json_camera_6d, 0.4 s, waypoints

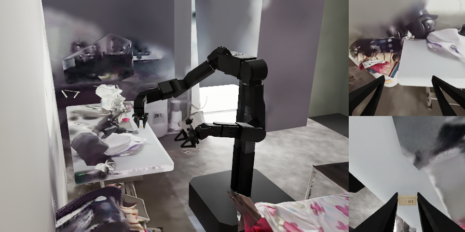R -225 72 2090, 2 93 36, -98 -6 21, 36. L 28 143 1658, -88 42 -21, -35 -29 89, 91. Camera 798, 0 -94 -34
{"right": {"position": [-0.225, 0.072, 2.090], "rotation": [-0.215, 0.356, -0.909, -0.976, -0.060, 0.208], "gripper": 0.036}, "left": {"position": [0.028, 0.143, 1.658], "rotation": [-0.313, -0.861, -0.402, -0.352, -0.288, 0.891], "gripper": 0.091}}

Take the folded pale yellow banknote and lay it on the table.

{"right": {"position": [-0.200, 0.054, 2.031], "rotation": [-0.409, 0.274, -0.870, -0.912, -0.162, 0.378], "gripper": 0.025}, "left": {"position": [-0.004, 0.131, 1.725], "rotation": [-0.264, -0.879, -0.397, -0.328, -0.305, 0.894], "gripper": 0.080}}
